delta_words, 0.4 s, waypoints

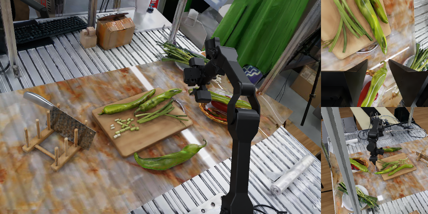R 293 689 830, -20 93 30, -19 -34 92, 49. Camera 804, 17 69 70, 97 -23 0

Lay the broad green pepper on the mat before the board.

R right 105 up 7 away 18 tipaway 2 cw 30 tipright 3 open 7
